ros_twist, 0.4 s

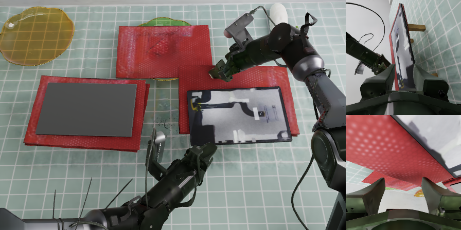R 479 -110 132, 30 51 -81, -75 65 12, 67. L 223 -63 161, 70 -62 -35, -33 16 -93, 31. Camera -8 1 813, 45 2 -89, 1 -100 -2

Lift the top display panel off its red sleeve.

right_twist: {linear: {x: -0.001, y: 0.004, z: -0.001}, angular: {x: -0.01, y: 0.00, z: 0.00}}
right_gripper: {position: 0.068}
left_twist: {linear: {x: -0.008, y: 0.002, z: -0.107}, angular: {x: -0.05, y: 0.03, z: 0.06}}
left_gripper: {position: 0.031}
